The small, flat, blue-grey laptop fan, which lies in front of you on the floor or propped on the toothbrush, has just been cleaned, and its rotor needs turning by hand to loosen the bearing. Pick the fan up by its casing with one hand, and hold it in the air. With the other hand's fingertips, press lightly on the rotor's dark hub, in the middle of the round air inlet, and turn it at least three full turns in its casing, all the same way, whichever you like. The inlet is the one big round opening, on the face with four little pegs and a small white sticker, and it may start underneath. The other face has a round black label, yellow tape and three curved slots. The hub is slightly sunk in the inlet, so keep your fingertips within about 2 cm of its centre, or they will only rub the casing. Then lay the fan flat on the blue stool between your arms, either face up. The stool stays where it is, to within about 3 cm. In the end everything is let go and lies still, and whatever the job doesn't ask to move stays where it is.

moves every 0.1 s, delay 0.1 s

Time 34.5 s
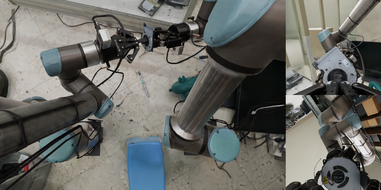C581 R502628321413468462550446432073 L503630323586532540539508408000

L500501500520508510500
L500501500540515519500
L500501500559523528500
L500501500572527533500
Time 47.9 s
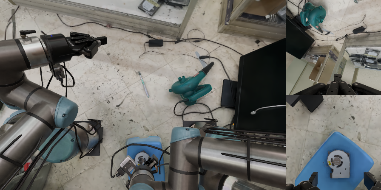C581 R500676202500600498573501569087 L470617316575549544436536568000

hold
hold
hold
hold
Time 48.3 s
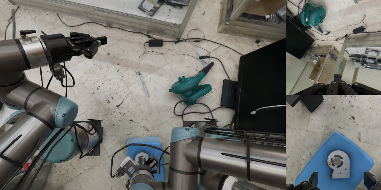C581 R500676202500600498573501569087 L470617316575549544436536568000

done
